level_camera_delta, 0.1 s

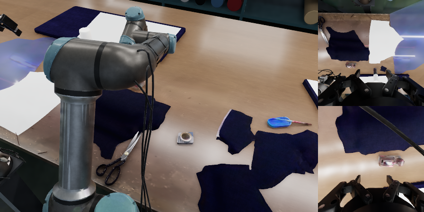R -52 691 1009, 15 96 25, -84 -1 54, 88. L -577 439 859, 20 88 44, -91 0 41, 87. Camera 862, 0 70 71, 100 0 0

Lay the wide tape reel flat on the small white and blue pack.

R421567538500501499500 L500500500500500500501
